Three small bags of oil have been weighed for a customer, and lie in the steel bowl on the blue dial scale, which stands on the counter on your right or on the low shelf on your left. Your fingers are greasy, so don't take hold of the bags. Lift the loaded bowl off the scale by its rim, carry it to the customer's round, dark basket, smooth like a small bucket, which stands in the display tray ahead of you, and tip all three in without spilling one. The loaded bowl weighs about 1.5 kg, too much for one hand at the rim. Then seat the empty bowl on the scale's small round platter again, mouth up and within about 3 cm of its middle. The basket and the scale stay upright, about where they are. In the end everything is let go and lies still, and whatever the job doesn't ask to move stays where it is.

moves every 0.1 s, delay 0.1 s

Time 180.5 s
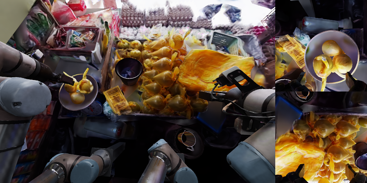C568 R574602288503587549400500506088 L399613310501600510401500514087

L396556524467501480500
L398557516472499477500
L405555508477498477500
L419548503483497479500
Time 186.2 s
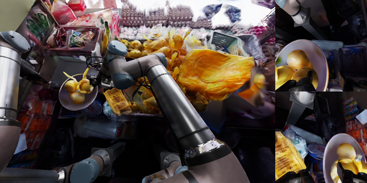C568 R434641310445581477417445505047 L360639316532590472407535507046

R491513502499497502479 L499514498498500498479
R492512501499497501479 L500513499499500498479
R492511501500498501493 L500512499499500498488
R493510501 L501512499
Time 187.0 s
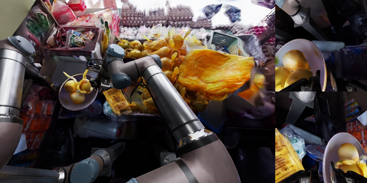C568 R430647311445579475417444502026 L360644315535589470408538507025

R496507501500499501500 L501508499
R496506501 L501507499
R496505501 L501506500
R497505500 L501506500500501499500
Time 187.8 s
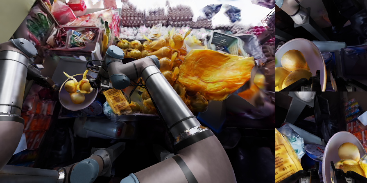C568 R429649311444579474418443502026 L360647315536588470409540508025

R498505500 L501505499
R498505500 L501505500
R497504500 L501504499
R497504500 L501504499499500499500
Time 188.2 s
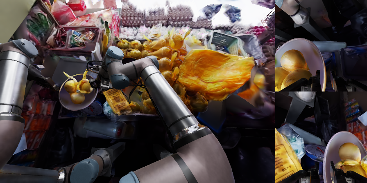C568 R428650311445579473418443502026 L360648315536588469409540507025

R497504500 L501504499
R497503500 L501505500
R498502500 L501504500
R499502500 L501503500
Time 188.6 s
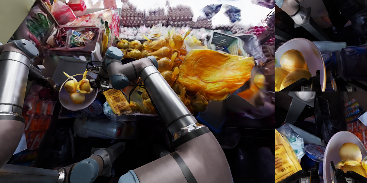C568 R428651311445579473418443502026 L360648315537587469409541507025

L501502500
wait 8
R496504501 L503505500500500498500
R493509501 L506510500500500496500
R493509501 L506510500500500496500
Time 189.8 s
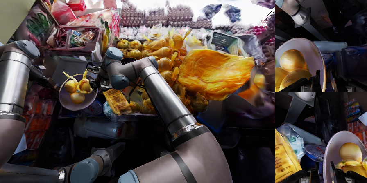C568 R427652311445579473418443502026 L361650315538587468410542507025

R491512502500499500493 L508513500500500495493
R490515502500499500493 L509515500500500495493
R491513502500499500493 L508514500500500495493
R490514502 L509515500500500495490
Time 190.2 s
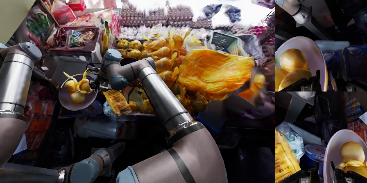C568 R425655312445579472418443501020 L363653315541585468411546507021

R489514502 L509516500500500495500
R491511502 L507513500500500496500
R493508502500500500481 L505510500500500497481
R495505501500500500481 L503507500500500498483
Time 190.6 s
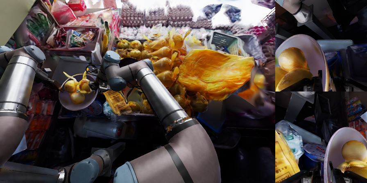C568 R423659312445579472418443501019 L365656315545584468413549507016

R497503501500500500481 L502504500500500499484
R498501501 L501502499500500499484
R499494501501500501492 L502495499500500499492
R499488501501500501492 L502489499500500499491
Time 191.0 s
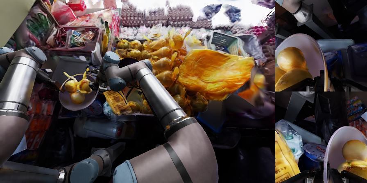C568 R422659312445579472418443501008 L365657315545584468413549508009

R499488501501500501492 L502489499500500499491
R503483501 L506484500
R506479501 L509481500
R509476500 L512479500
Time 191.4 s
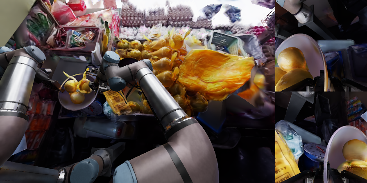C568 R423658312445579472418443501008 L366655315545583468414550508008

R511475500 L514478500
R512474500 L515477499
R513474500 L516477499
R510478500 L513481500
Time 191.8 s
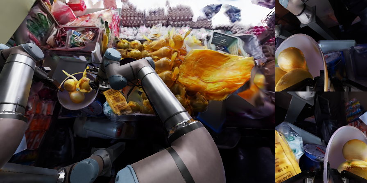C568 R426652312445579472418443501008 L369650315545583468414550508008

R507483500 L510486500
R504488501 L507490500
R502491501 L505494500
R500493501 L503495500
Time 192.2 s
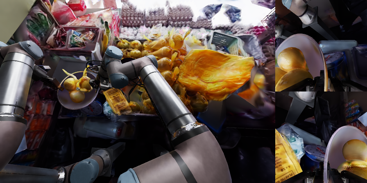C568 R428650312445579472418443501008 L371648315545583468414550508008

R500494501 L503496500
R499494501 L502497500
R499494501 L502497500
R499494501 L502497500
R499494501 L502497500
R499494501 L502497500
R499495501 L502497500
R499495501 L502497500
R499495501 L502497500
R499495501 L502497500
R505493502 L508495501
R511492502 L514494502
R517490503 L519493503
R520490503 L523493504
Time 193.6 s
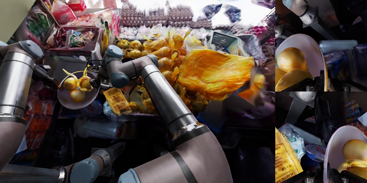C568 R430649312445579472418443501008 L373647315545583468414550508008

R522490503 L525492504
R523490504 L526492504
R523490504 L526492504
R521491504 L524493504
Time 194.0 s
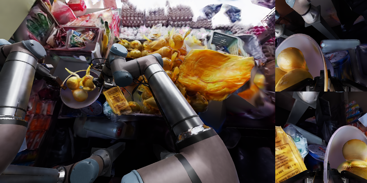C568 R435648313445579473418443501008 L378645316545583468414550508008

R521491504 L524493505
R521491505 L524493506
R521491506 L524493507
R522491507 L525493508
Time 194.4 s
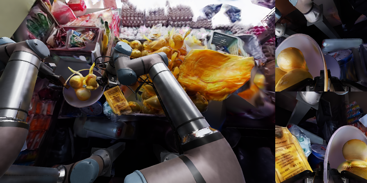C568 R440647314445579473418443501008 L383644317545583468414550508008

R522491507 L525493508
R522491508 L525493508
R522491508 L525493508
R520491508 L523494507
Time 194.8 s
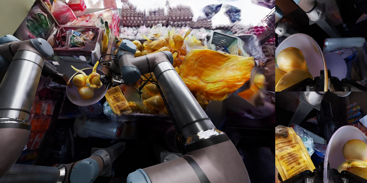C568 R446646316445579472418443501008 L389643319545583468414550508008

R520491509 L523494508
R520491509 L523494509
R521491510501501500492 L524494510
R521491511 L524494511
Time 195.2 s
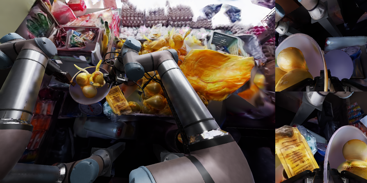C568 R451645318445579472418443501008 L394642321545583468414550508008

R521491512 L524494512
R521491512 L524494512
R521492512 L524494512
R519492511 L522495511
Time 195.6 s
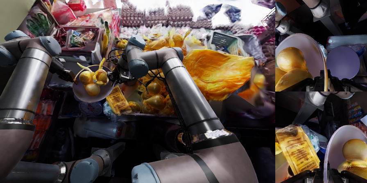C568 R456644321445579473418443502008 L398641324545583468414550508008

R518493512 L522495512
R518494512501500500492 L521496513501500499492
R518494513 L522496514
R519495514 L522496515
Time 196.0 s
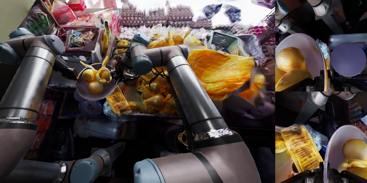C568 R461643324445579473418443501008 L404641327545583468414550508008

R519495514502500500492 L523496515
R519495515 L523496515
R519495515 L523496515
R518495513 L521496514501500499492
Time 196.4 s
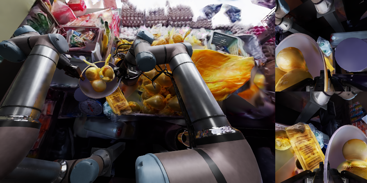C568 R465642327445580474418443501008 L408640330545583469414550508008

R517495514 L521496515
R517495514 L520496516
R517496515 L520496517502500499492
R517496516502500500492 L521496517
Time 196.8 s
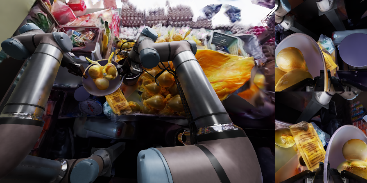C568 R469642330445580474418443501008 L412640333546583469414550508008

R517496516 L521496517
R518496517 L521497518
R518496517 L521497518
R516496515 L519497516501501499492
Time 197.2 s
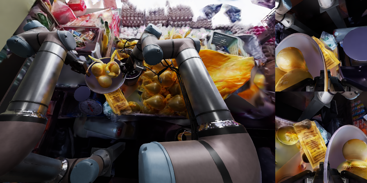C568 R474641334445580475417444500008 L417640337546584470414550509008

R515497516 L519497517
R515497516502500500492 L518497517502501499492
R515497517 L519497518
R516497518 L519497519
